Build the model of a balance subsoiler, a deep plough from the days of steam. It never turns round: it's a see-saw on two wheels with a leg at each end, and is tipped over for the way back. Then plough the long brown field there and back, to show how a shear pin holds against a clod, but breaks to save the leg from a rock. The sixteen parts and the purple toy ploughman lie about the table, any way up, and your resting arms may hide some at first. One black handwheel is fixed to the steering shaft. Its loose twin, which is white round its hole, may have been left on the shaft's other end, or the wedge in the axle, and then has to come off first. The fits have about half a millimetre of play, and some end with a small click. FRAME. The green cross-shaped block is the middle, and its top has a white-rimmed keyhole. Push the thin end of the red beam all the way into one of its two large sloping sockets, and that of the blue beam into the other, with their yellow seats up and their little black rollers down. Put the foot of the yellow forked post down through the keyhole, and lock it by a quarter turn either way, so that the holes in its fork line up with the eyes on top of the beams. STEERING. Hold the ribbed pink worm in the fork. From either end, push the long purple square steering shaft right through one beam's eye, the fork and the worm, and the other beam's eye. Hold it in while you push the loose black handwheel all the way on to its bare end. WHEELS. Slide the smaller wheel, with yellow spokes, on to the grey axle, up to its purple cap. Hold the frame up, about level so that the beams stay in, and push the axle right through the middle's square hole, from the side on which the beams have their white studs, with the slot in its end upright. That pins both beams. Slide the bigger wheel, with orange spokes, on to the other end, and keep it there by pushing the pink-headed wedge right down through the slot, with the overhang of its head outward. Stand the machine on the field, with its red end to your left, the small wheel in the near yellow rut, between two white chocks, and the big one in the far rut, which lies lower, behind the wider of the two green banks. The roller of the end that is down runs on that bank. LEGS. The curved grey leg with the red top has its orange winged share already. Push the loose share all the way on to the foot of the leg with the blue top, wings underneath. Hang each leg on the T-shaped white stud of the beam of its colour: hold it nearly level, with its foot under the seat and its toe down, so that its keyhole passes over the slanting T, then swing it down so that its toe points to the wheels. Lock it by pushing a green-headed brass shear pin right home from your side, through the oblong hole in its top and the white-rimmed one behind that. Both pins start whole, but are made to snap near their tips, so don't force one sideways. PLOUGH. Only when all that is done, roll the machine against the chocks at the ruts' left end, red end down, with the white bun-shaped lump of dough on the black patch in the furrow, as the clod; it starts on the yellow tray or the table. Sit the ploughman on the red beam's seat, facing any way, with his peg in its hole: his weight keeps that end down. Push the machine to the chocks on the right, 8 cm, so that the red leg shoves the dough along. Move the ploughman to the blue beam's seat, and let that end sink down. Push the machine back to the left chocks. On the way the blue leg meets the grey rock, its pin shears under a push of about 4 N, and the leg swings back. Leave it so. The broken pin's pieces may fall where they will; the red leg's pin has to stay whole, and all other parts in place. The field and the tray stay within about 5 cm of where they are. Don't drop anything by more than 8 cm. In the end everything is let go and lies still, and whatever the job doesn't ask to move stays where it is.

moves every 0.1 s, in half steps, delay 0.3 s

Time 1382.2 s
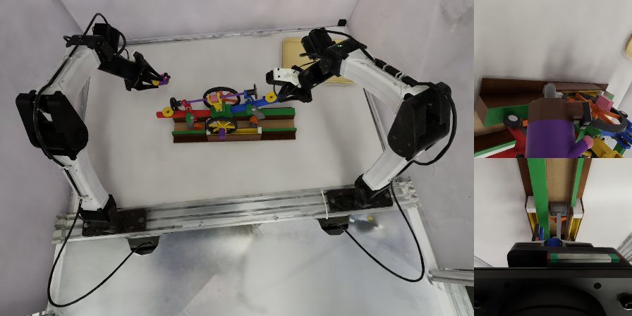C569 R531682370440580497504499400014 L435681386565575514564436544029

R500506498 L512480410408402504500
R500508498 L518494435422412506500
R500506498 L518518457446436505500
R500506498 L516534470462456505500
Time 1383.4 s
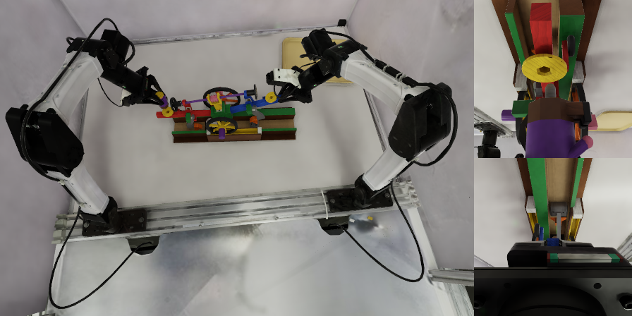C569 R531682370439580498504500400014 L440677367556583503498498600029

R500506500 L499500496
R500506500
R500506498
R500506498
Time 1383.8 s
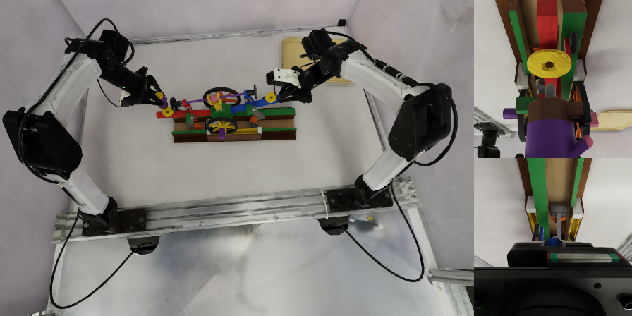C569 R531682370439580498504500400014 L440676366555583504498497600029

R506510497
R513512494498498500500
R513514494
R511514492
R506508497497500496514
R500506500499500494510
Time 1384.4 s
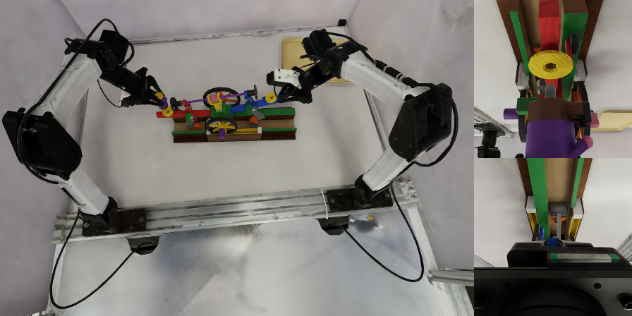C569 R531682370438579498504500400014 L440676366555583504498497600029

R500506498497500492524 L498508502
R505510491493500491515 L497512504498502498500
R509510489490500489511 L499516504
R511512488490502489500 L499518504
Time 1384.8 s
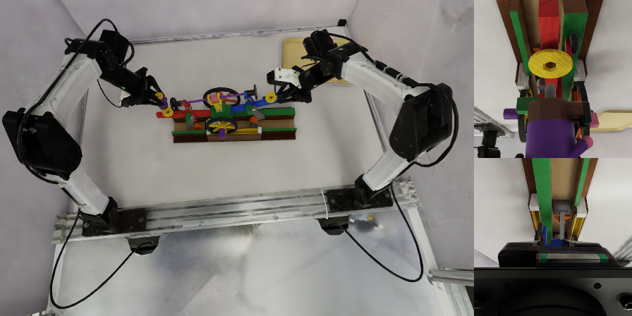C569 R530682371437578500504503400027 L440676366555583504498497600029

R517498488491500491500 L502522502
R522486485491500493500 L500524502
R522486485491500493500 L500522502
R528484484491500493500 L501518504
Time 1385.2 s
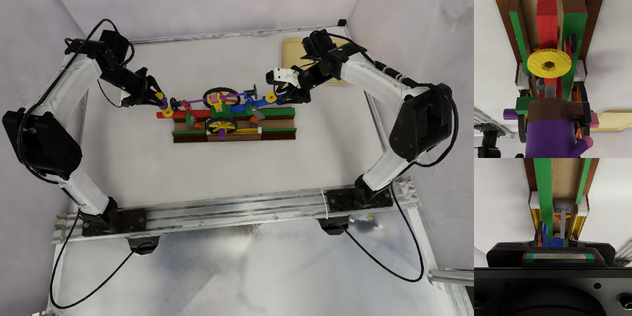C569 R530682371436577500504504400039 L440676366555583504498497600029

R534482483491500493500 L503518504
R534476485493500493500 L503518504
R532478486493498495500 L503518504
R532478486495498495500 L500514502
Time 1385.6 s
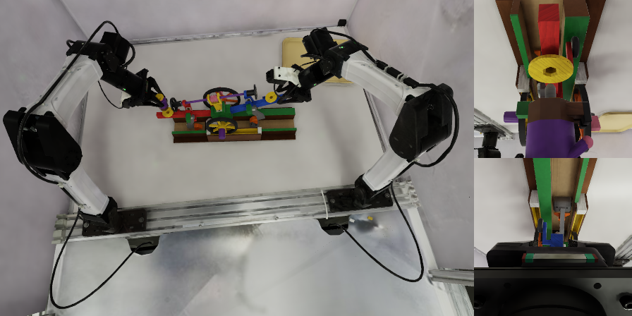C569 R530680371437578499504503400039 L440677366555583504498497600029

R534480485495498493500 L502514502
R534480485495498493500 L502514500
R535476487495498493500 L504512499498500500500
R534480485495500493500 L502510500
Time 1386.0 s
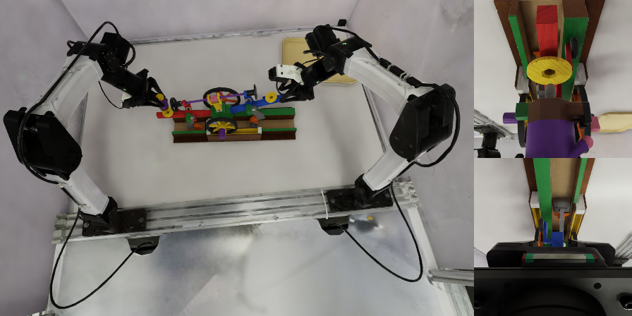C569 R532678371438578499504502400039 L440678366555583504498497600029

R530486484495500493500 L502508502
R526490482495498493500 L500508502
R524492483495498495500 L500508502
R522492485495498495500 L500506500
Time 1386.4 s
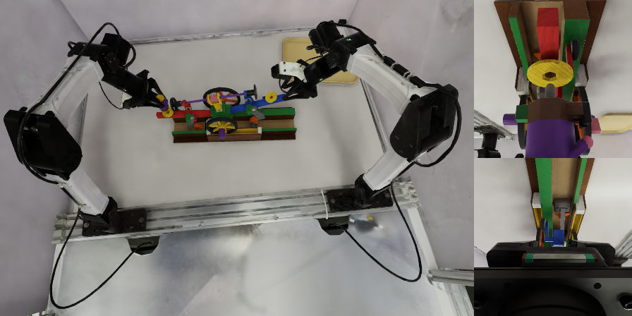C569 R534676372438579499504502400039 L440679366555583504498497600029

R522492485495498495500 L500506500
R518492487495500495500 L500504500
R513494488 L500504500
R509500489
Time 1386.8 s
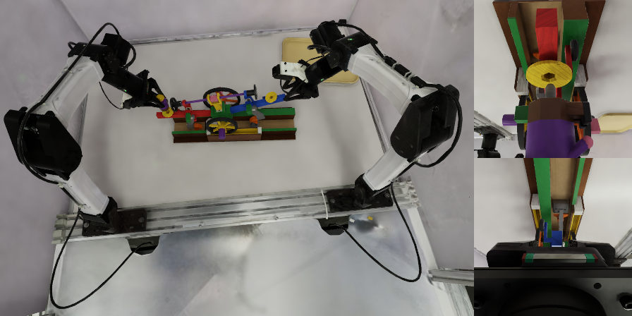C569 R535676371439579498504501400039 L440679366555583504498497600029

R505504493
R504506497
R502504502
R500504502
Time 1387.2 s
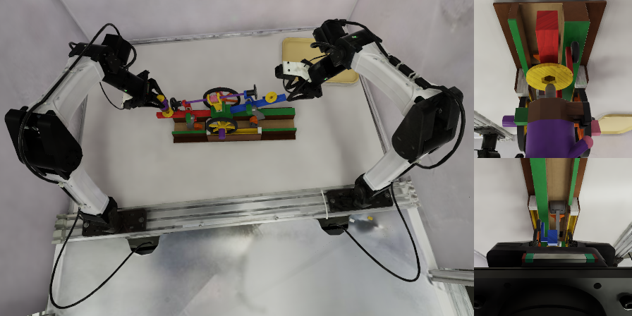C569 R536675370440580497504500400039 L440679366555583503498497600029

R501504504
R501504504
R501504504
R500502502
R498502502
hold
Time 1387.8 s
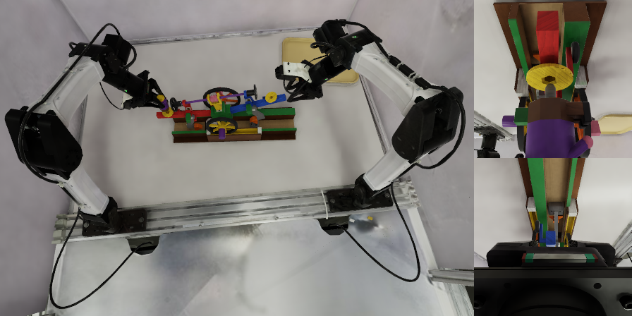C569 R537675369440580497504499400039 L440679366555583503498497600029

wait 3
L496506503500502498500
L493512505
L493516505
L496518503
L496518503
L496518503
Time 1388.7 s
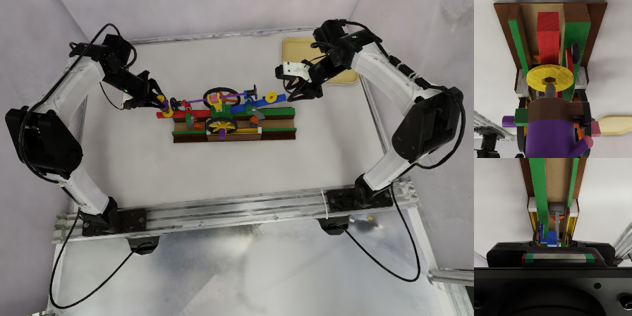C569 R537675370440580497504500400039 L440680366555583503498498600029

L496520503
L494524503
L496520501
L496514499503500504500
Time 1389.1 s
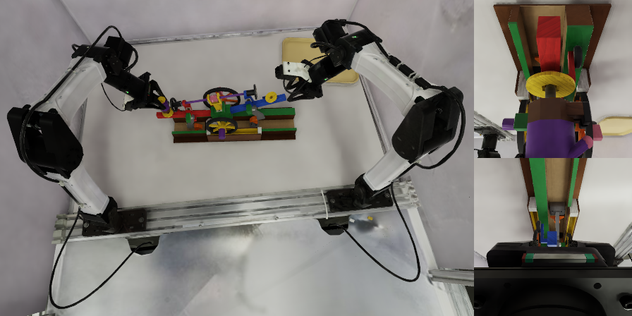C569 R537675370440580497504500400039 L440682366556583502498499600029

L496508499
L496506499
L494502499
L494502499
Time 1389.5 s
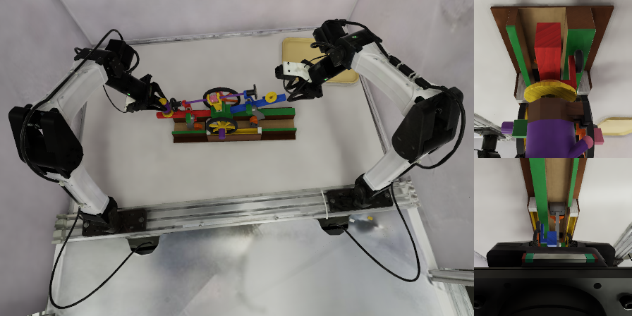C569 R537675370440580497504500400039 L441684366557582502498499600029

L494500499
L494500499
L494498499
L494498499
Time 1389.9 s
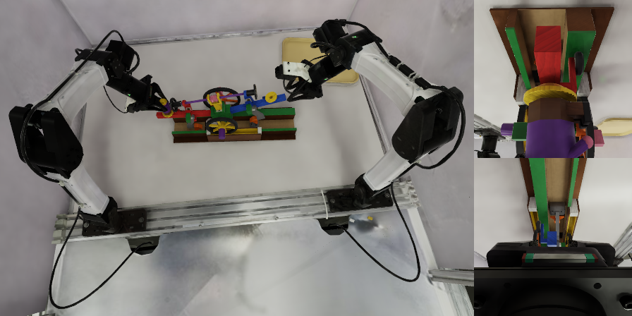C569 R537675370440580497504500400039 L441685366556582502498498600029

L496498499
L496496499
L498496498
L498496498
L498496498
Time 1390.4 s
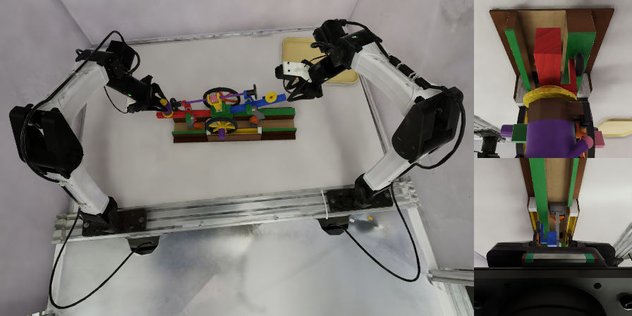C569 R537675370440580497504500400039 L441685366556583502498498600029

L498496498502500500514
L498496498500500500513
L500496498500500498511
L502504500
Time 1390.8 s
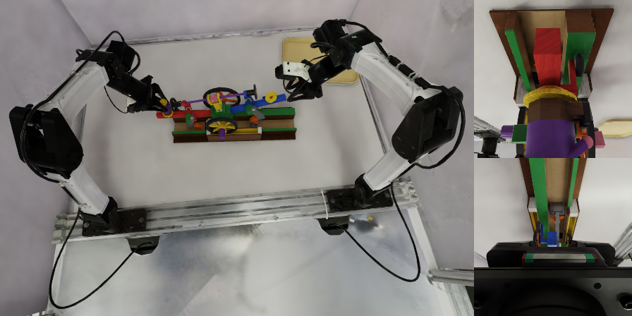C569 R537675370440580497504499400039 L440685366555584503498497600031

L504508499
L504508499
L504508499496500497512
L504508499496500497512
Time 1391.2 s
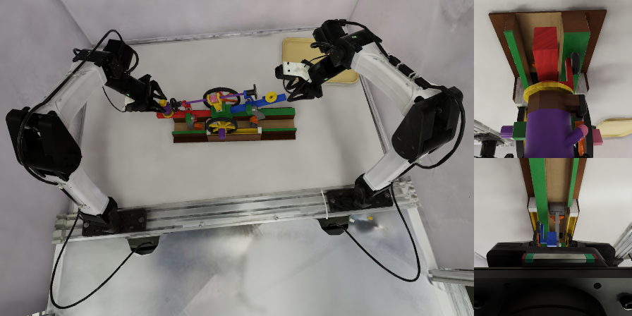C569 R537675370440580497504499400039 L440683366554584505498495600042

L504508499496500497508
L504508499
L504508499
L502506500
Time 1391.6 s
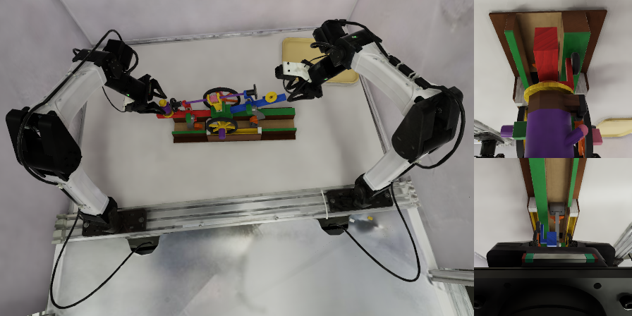C569 R537675370440580497504499400039 L440683366555584505498496600053

R497486496 L491502495496500497500
R493472493498504500500 L481500490491502493500
R492446497501510504500 L462504489491502493500
R491424505507518505500 L450510491493502495500
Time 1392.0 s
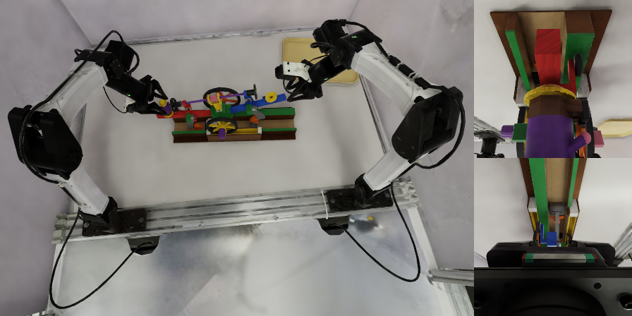C569 R537675370440580497504499400039 L440684366556583503498497600053

R483420492505524509500 L441520498500504498495
R479422479501528510500 L437528500506504499495
R480436472501520510500 L455530498504506499490
R473440477504522512500 L465540497504506499490
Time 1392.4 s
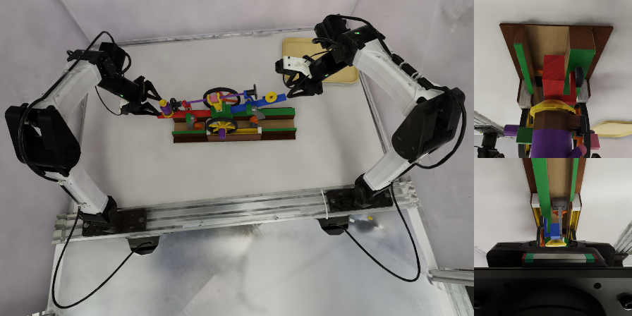C569 R536671371439579500498499400039 L434685366558581501496501600053

R472448484504522512500 L478538499504508501490
R468452486506522513500 L480542499504506501490
R472458486506518511500 L490540503504504501490
R480466489505516509500 L501534504506504501490
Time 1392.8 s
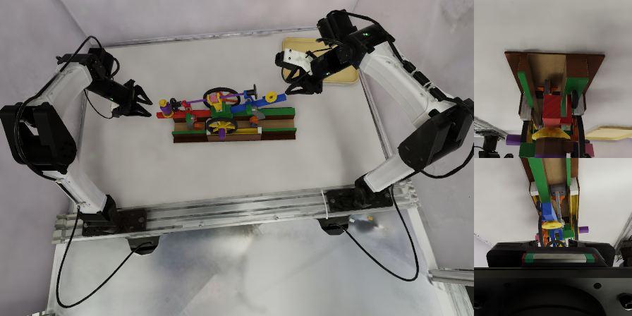C569 R533662368436577507486498401039 L426691365558581500496502600039

R485472494505514507500 L509528505506504501490
R487480494505512507500 L511524505504504501490
R489482495507508505500 L509516505504504501490
R493478495507504507500 L505510507506502503490
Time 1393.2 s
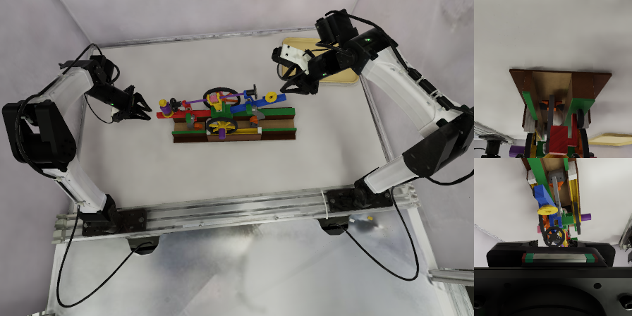C569 R530658366434574512479497402039 L424695364558581499496503600027

R496470499509500507500 L505506505508502503491
R499466496509498507500 L503504506509504505493
R499464496511496507500 L503500506509504505495
R499464496511496507500 L503498506509504505495
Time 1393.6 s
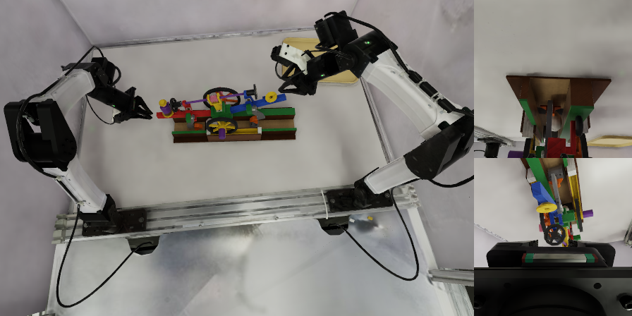C569 R529658366434574514475496403039 L424697364558581500496502600013

R499464496511496507500 L503498506509504505500
R499464496509496507500 L503498504509504505500
R499464496509496507500 L502496502507502505500
R499468496509496507500 L502496502507502505500
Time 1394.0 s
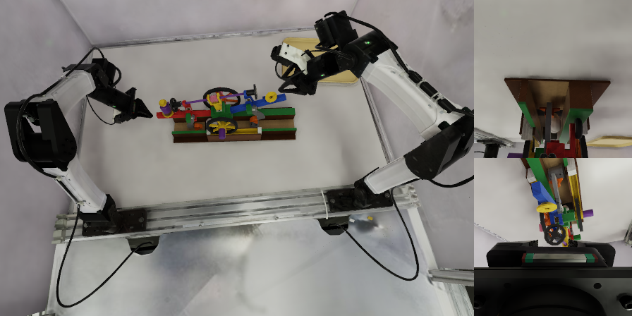C569 R529658366434574514475496403039 L424698365558581501496502600000

R499478494507496505500 L500492502504502503500
R499494496 L498490502
R498502500 L498492502
R498508502 L498492502
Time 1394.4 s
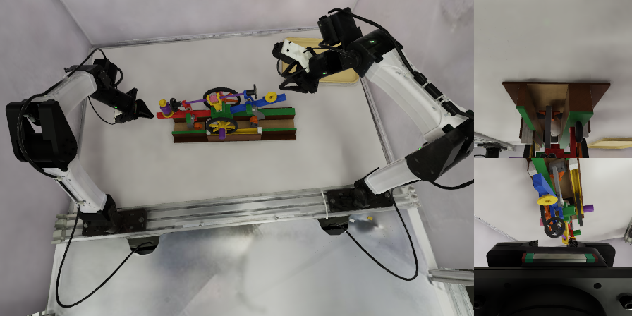C569 R529653366432571516476499403039 L425699365557582501498500600000

R499508504 L500494502
R499508504 L500496502
R499508504 L500496502
R498508502 L501496504
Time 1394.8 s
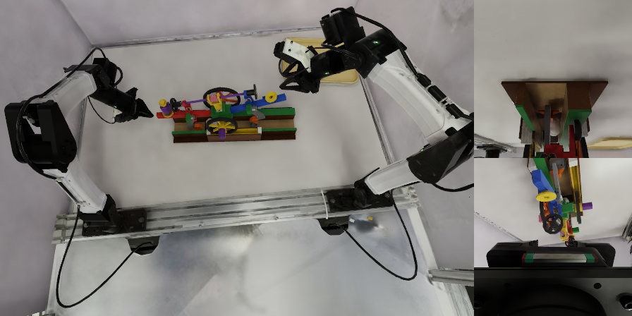C569 R529652365431570516477500403039 L425698365557582502498499600000

R498508502 L501496504
R498506502 L501496504
R498506502 L501496504
R498504502
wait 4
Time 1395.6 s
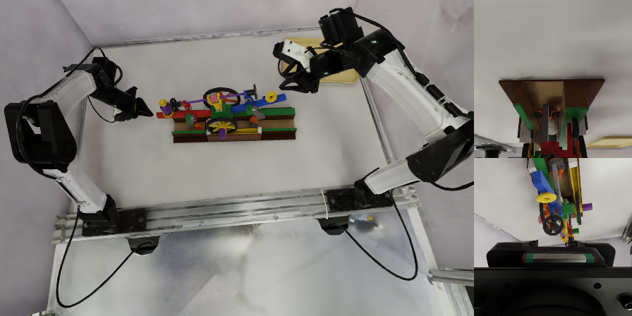C569 R529653365431571516477500403039 L425698366557582503498498600000

L504498497502500500500
L508494499
L512494498
L514496498
L514500500
L514502500500498502500
L516502500
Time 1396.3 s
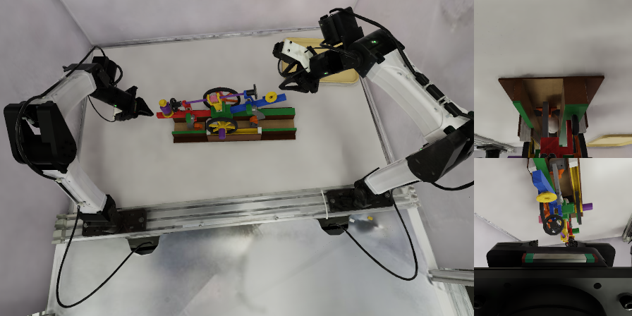C569 R529653366431571516477500403039 L426697365557582503499497600000

L518502502
L521502503
L523504503
L523506503
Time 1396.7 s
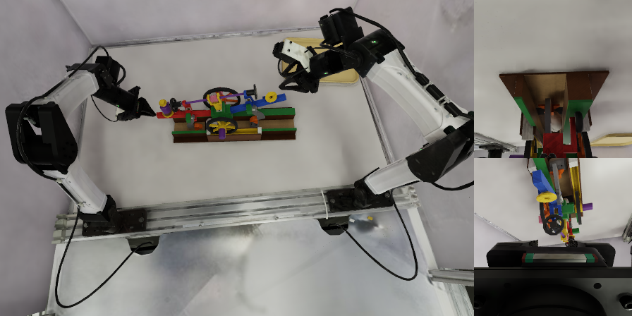C569 R529653366431571516477500403039 L428697365556583503500497600000

L525508505
L517508504
L515508504
L514508502500494500500
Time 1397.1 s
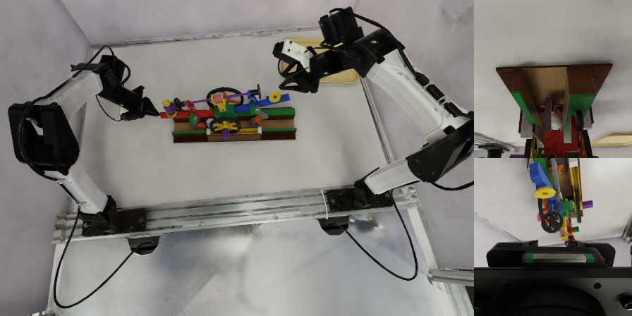C569 R529653366431571516477500403039 L431696365556583502500497600000

L512508502498494500500
L514512500
L518514498
L516516498496496499500
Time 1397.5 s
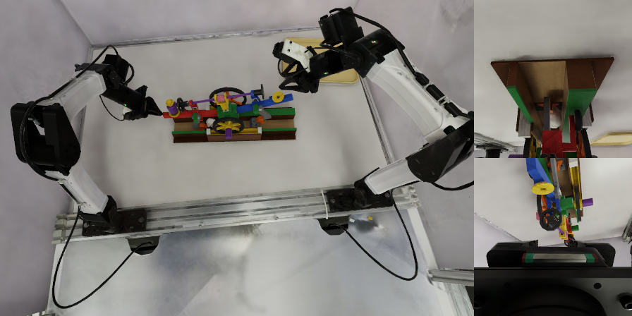C569 R529653366431571516477500403039 L433696366556583503500496600000

L512516496
L505516495
L503516496
L503516496
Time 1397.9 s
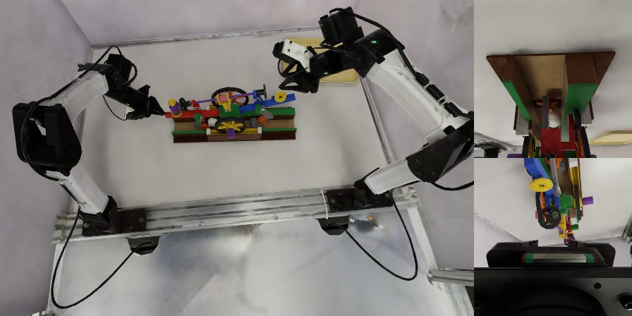C569 R529653366431571516477500403039 L435696366557582503499496600000

L503516496
L503516496
L501514496
L501512496
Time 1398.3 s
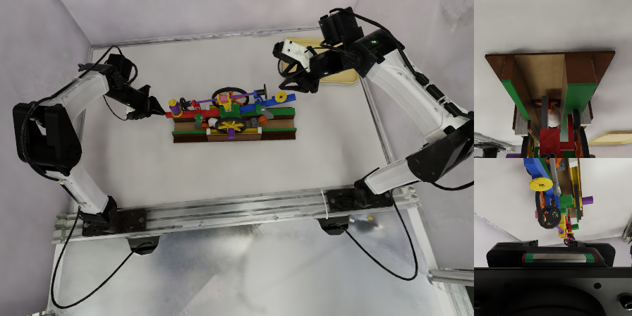C569 R529653366431571516477500403039 L436696366557582504499497600000

L499510496
L500504500
hold
hold
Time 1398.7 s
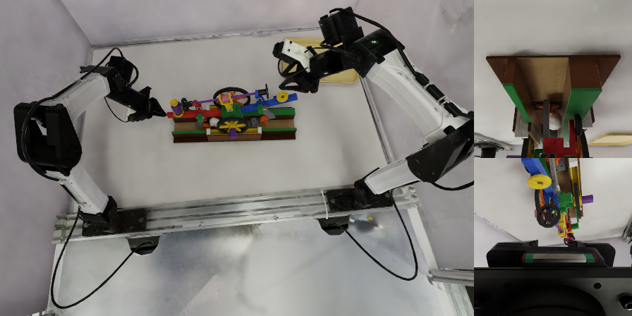C569 R529653366431571516477500403039 L436698365557582503497498600000

L505498509502500502500
L513494518
L520494517
L525492519
L528492516
L529492518
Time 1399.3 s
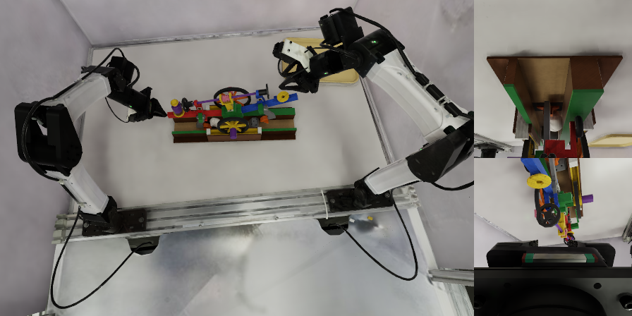C569 R529653366431571516477500403039 L437698365556582503498498600000

L529492518
L529492518
L525492519
L525492519
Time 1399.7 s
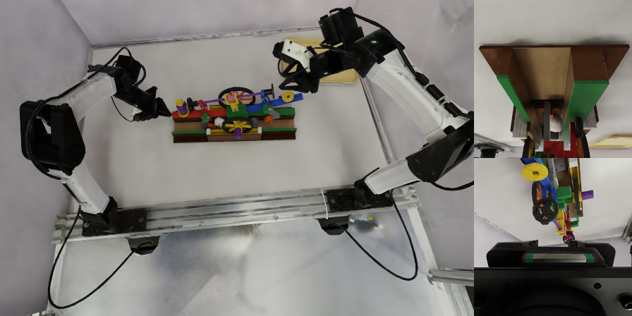C569 R529653366431571516477500403039 L441698366556583502498499600000

L517492520506498499500
L515492518506498499500
L513492518506498499500
L510494513
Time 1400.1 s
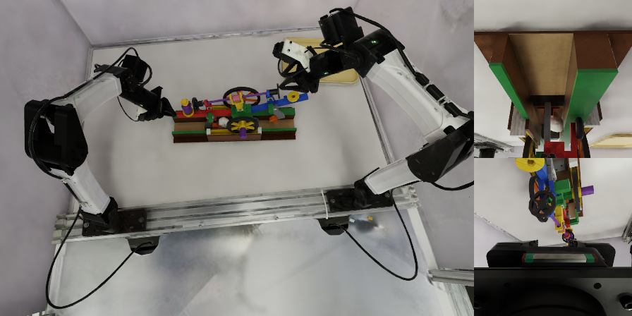C569 R529653366431571516477500403039 L445698366556583502499499600000

L511498507502500500500
L508500501
L504500501
hold
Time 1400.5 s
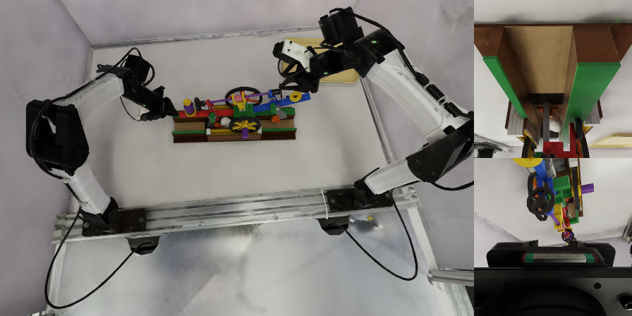C569 R529653366431571516477500403039 L447698366556583502498498600000

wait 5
L504500501
L504498501
R473502512 L499498494497500496500
R445504526500496500500 L494496485495502495500
R402504537502492502507 L488496485495502495500
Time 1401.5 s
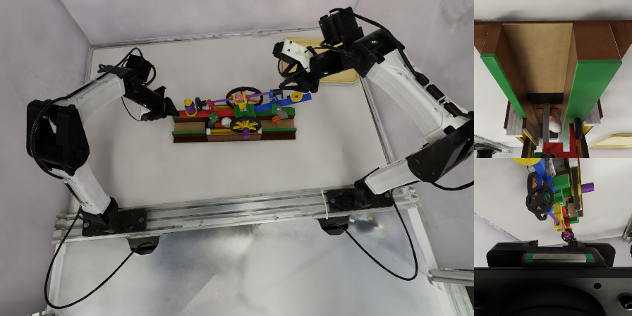C569 R529653366431571516477500403039 L447698366556583503498498600000

R368502538503486504507 L480494485495502495500
R346506529505482505511 L469476496501502494500
R337506522505482507506 L462462503505502491500
R336514512505482507509 L448440501504500487500
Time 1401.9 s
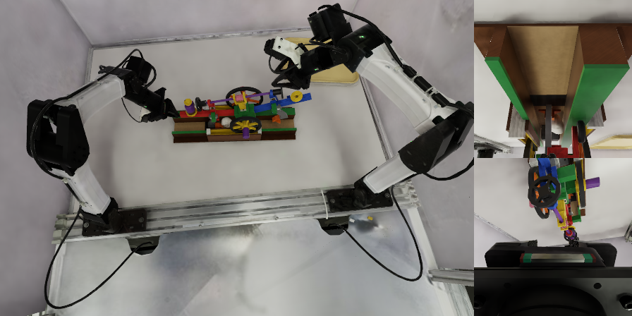C569 R518655370431571513480499402046 L447699365556583502498499600000

R333522502503482508506 L441420498504500481500
R337532488503482508505 L445388493504502473500
R340538479503482508500 L451364492507504465500
R355544469503484508500 L462360489503504461500
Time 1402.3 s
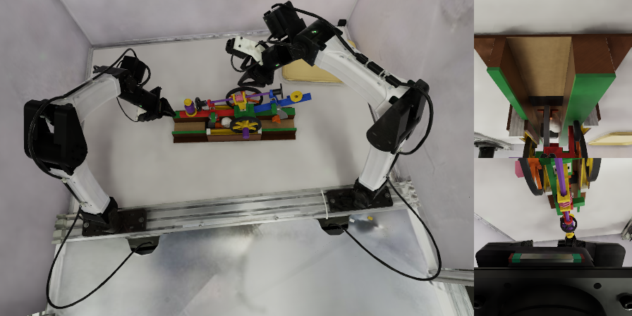C569 R497658373429570508489499401054 L443698366558581502498499600000

R366542465503486508500 L471368482498506458500
R405532470503488508500 L485386478497506462500
R435516478503490508500 L497402474495506466500
R460508487503494506500 L501430474495504474500
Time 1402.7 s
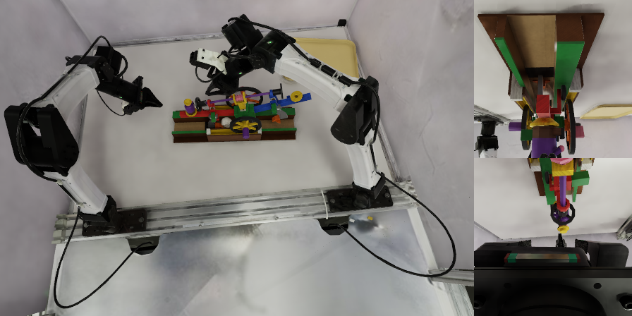C569 R473667371427569501498499400057 L435684368568573505496496600000

R469502496503496508500 L499444478495504480500
R473500494503496508500 L494458485496500486500
R479502491503496506500 L490464489498500488500
R482502488 L491470493499498490500
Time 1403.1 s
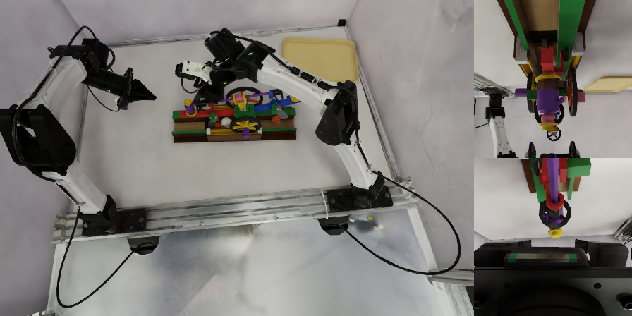C569 R464672368427568498502499400057 L435674367577564503499497600000

R484504486 L491472493499498492500
R486506486 L491474495499498492500
R486506486 L491474495499498494500
R488506485 L492476497501498494500
